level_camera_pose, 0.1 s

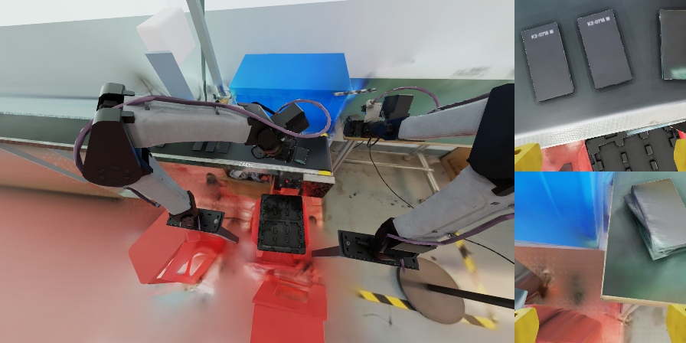R 396 481 486, 2 65 76, 100 1 -4, 71. L 36 427 341, 17 85 49, 93 2 -36, 73. Camera 546, -7 86 51, 100 8 0
R599620372502565576600501496071 L509607335517585549593502464073

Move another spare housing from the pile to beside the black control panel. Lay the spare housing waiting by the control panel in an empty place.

R606619376494563577600501507072 L517610335518584552594502465072
